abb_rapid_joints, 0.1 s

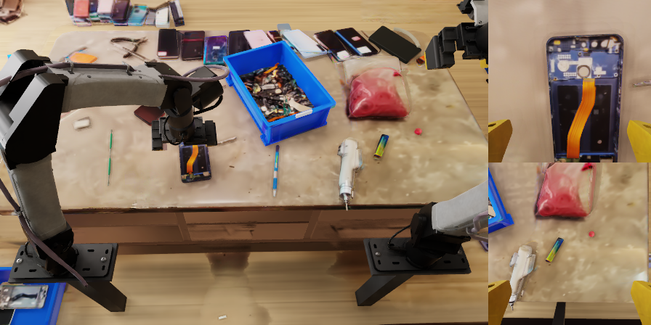R joints -12 78 98 -85 -5 -11, 273 -422 298, 44 0 -90, 1 -100 1, 94. L joints -48 107 75 -51 -12 -53, 274 134 53, 24 6 -97, 11 -99 -4, 94. Camera -251 7 727, 57 -2 -82, -2 -100 1
T_ROB_R: MoveAbsJ [-11.7,77.6,97.8,-84.8,-4.6,-11.2], vmax, fine, tool0;
T_ROB_R: g_MoveTo 94.0;
T_ROB_L: MoveAbsJ [-47.6,107.1,75.2,-51.3,-12.2,-52.8], vmax, fine, tool0;
T_ROB_L: g_MoveTo 94.0;

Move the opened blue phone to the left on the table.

T_ROB_L: MoveAbsJ [-48.1,108.6,75.0,-49.1,-11.8,-53.2], vmax, fine, tool0;
